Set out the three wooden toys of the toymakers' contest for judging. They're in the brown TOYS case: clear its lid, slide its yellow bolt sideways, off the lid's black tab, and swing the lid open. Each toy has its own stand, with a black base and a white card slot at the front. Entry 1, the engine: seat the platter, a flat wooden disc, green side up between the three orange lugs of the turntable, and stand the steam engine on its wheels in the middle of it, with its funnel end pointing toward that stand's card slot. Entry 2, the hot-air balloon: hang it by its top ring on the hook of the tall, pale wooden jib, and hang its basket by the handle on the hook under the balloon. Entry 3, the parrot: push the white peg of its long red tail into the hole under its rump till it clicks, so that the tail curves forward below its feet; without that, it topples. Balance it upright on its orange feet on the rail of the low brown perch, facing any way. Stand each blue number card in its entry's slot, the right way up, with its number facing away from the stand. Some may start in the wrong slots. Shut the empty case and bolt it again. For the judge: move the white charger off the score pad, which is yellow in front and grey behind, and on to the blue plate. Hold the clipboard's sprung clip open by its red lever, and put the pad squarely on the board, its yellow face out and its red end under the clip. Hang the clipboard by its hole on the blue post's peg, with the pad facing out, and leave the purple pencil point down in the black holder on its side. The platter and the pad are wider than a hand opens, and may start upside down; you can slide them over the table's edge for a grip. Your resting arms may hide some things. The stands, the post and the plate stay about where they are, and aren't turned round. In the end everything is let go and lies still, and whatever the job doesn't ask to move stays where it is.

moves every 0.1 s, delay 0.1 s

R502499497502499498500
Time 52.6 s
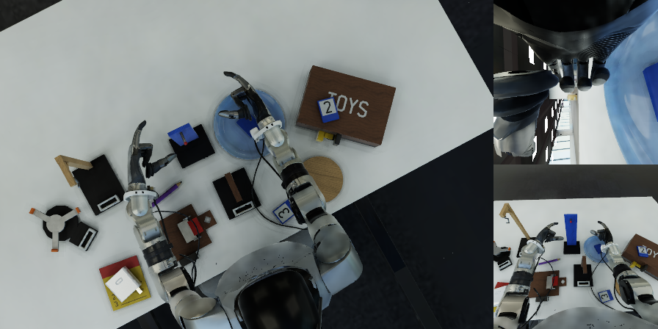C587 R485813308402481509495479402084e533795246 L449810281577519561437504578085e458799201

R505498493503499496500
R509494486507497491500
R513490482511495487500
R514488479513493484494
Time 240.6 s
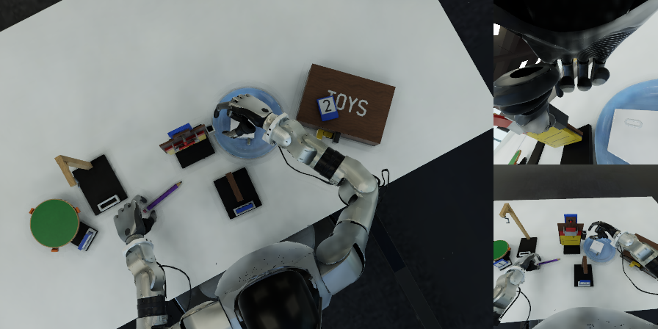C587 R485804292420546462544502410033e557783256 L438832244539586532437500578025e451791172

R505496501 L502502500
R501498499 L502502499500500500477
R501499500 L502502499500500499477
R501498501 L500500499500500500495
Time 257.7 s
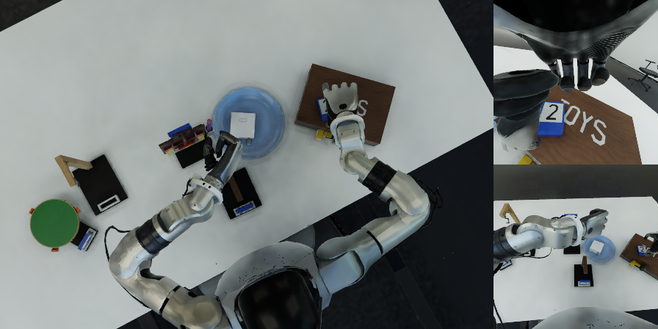C587 R548807302499600499506499400075e579767247 L482779281456548576589511544020e441767218

R502499501
R501499501
hold
hold
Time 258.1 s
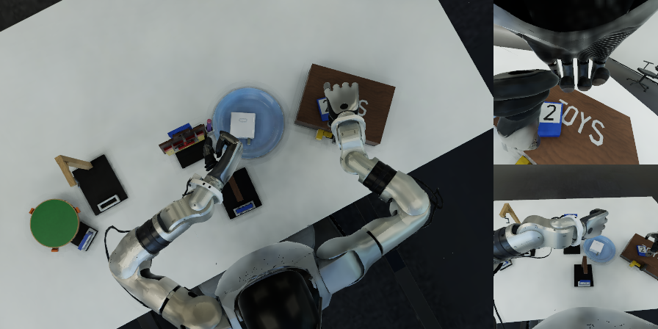C587 R549807302499600500505500400075e579767247 L482779281456548576589511544020e441767218

hold
R500504500
R500507500499501499500
R500514501
R501521500
R501521500
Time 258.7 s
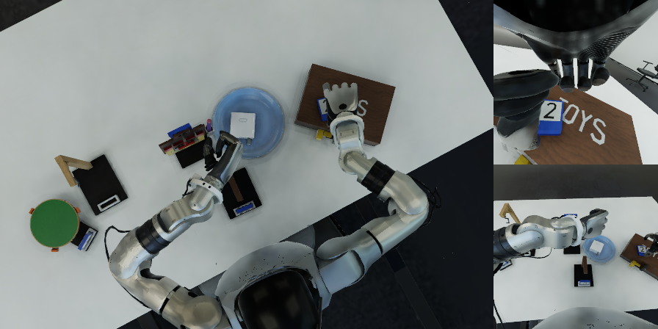C587 R548809302500600500505500400075e578768247 L482779281456548576589511544020e441767218

R501519500500501499500
R500514500500501499496
R500511500
R501506500500500500494
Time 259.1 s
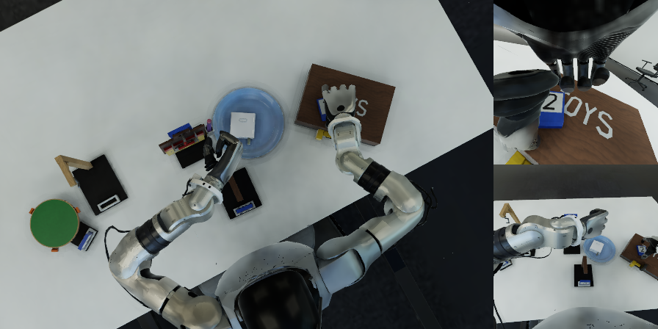C587 R549814303500600500504500400075e577771247 L482779281456548576589511544020e441767218

R500504499499500500495
R499504499
R499504499
R499504499
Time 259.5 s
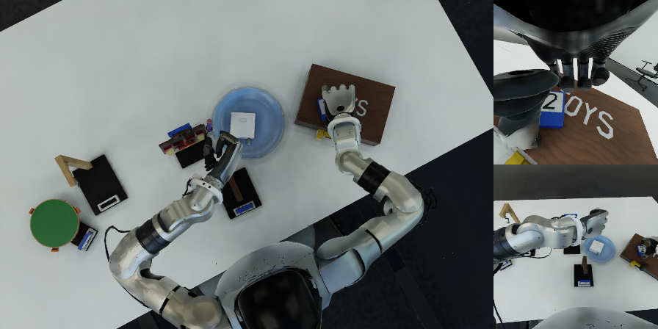C587 R548815303501600500504500400071e577772247 L482779281456548576589511544020e441767218

R499504499
R499504499
R499504499
R499504499
R499503499
R499504499
R499504499
R499504499
R499504499500500500460
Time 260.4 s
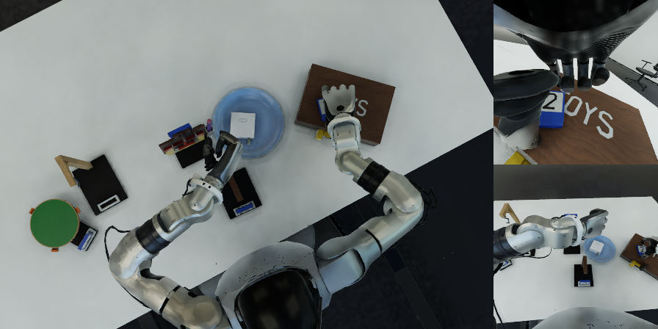C587 R548815303501600500504500400071e577772247 L482779281456548576589511544020e441767218

R499504499500500500460
R500504499500500500460
R500504498499500500460
R500504498499500500460
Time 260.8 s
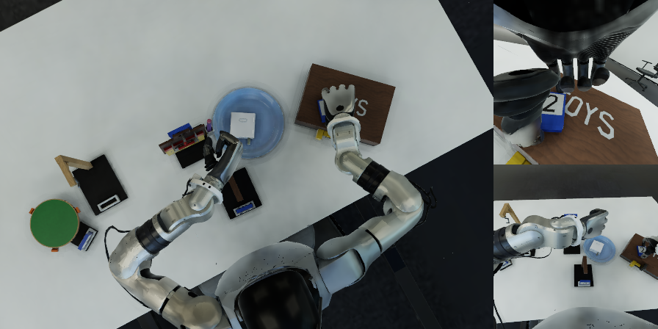C587 R548815303500600500504500400053e577772247 L482779281456548576589511544020e441767218

R500504498499500500460
R500502499
R500500499
R500493498
R500485498
R500477499
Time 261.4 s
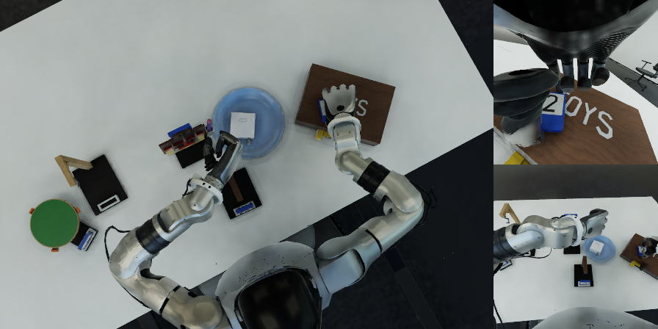C587 R549814302501600500504500400053e577771247 L482779281456548576589511544020e441767218

R497472501
R498476500
R498482500
R498489500
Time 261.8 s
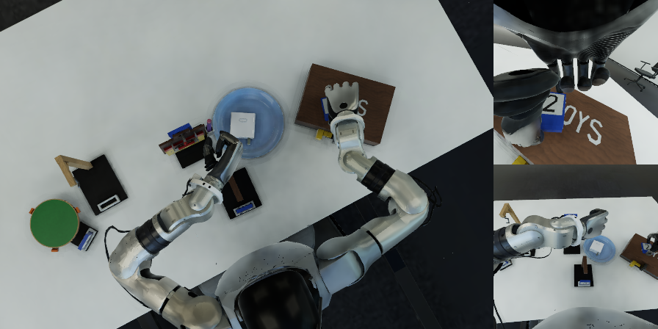C587 R549806302501600499504499400053e578767247 L482779281456548576589511544020e441767218

R498493500
R499496500
R499496500
R500496500
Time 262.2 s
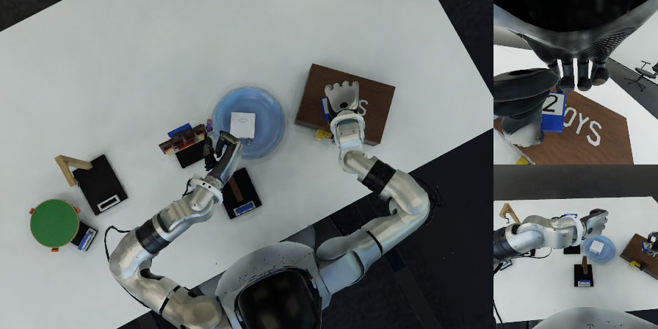C587 R549805302501600499504499400053e578766247 L482779281456548576589511544021e441767218

R500496500
R499497501
hold
hold
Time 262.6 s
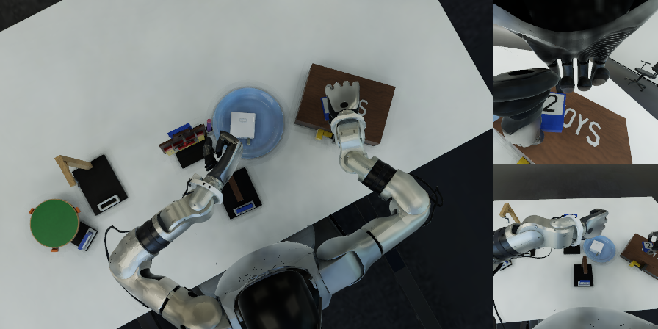C587 R549805302501600499504499400053e578766247 L482779281456548576589511544021e441767218

hold
hold
R498497500500497500490
R496494500500494500490
R491488500501488500490
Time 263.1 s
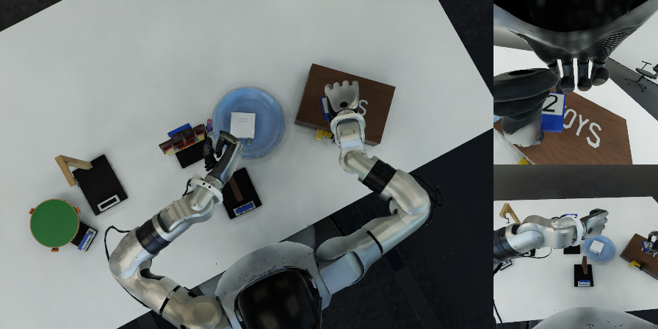C587 R548804302501600499505499400053e578765247 L482779281456548576589511544021e441767218

R486484500501483501490
R483483498500479501490
R482485497500478501490
R484488495500478501490
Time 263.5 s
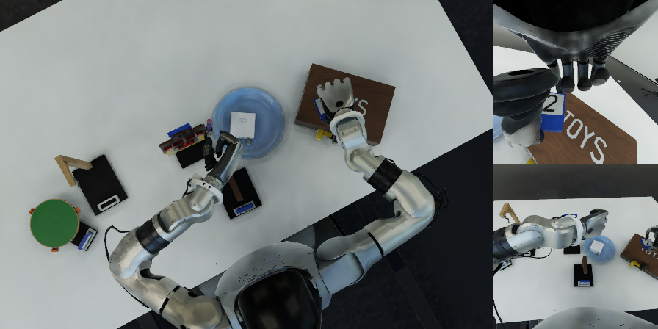C587 R544799302501600500525500403053e579762246 L482779281456548576589511544021e441767218

R485491494500478501490
R485493492500477502490
R485496491499477502490
R486497489500477501490
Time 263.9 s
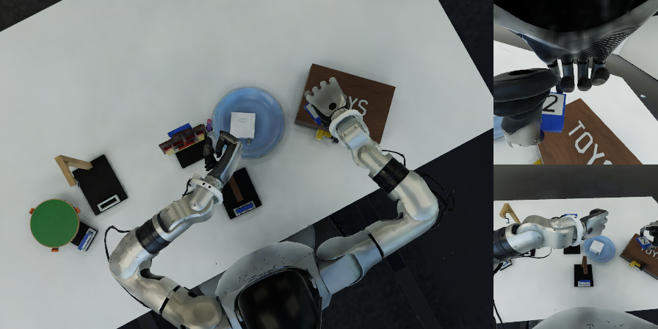C587 R538796299500600501553500415053e580759246 L482779281456548576589511544021e441767218

R487500488500477501490
R488502487500478501490
R488504487499478501490
R489507485500478501490
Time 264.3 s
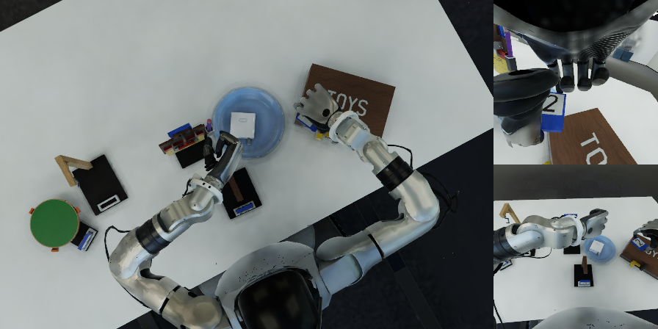C587 R534796295499600500572501430053e580758246 L482779281456548576589511544021e441767218

R489510483499477501490
R490513481499477501490
R491516481499477500490
R491518479499478500490
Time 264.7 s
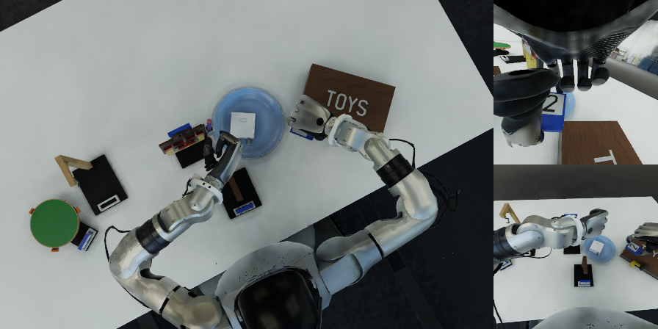C587 R530800289498600501589502455053e580760246 L482779281456548576589511544021e441767218

R491519478499478500490
R491521476499477501490
R493524475499477501490
R493527474498477501490
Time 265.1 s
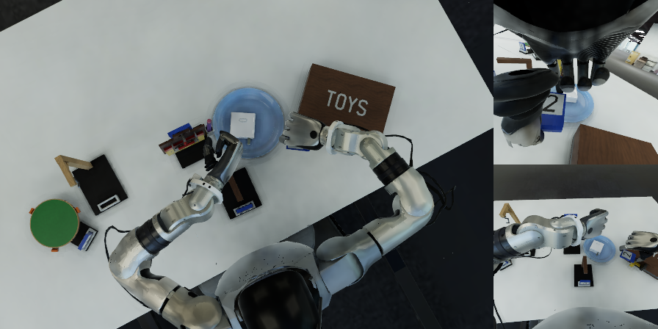C587 R527806282498600501598503481053e578763247 L482779281456548576589511544021e441767218

R494529473498478500490
R495532471498478500490
R497531472499480500490
R498524478499485500490
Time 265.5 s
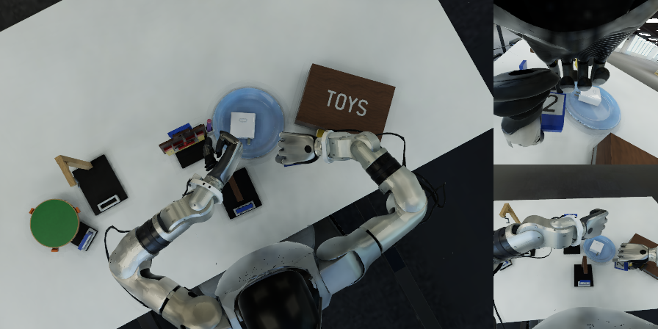C587 R525815275497600501600503503053e577768248 L482779281456548576589511544021e441767218

R498521481499489500490
R497520483498491500490
R497520484498492501490
R498516487498493501490
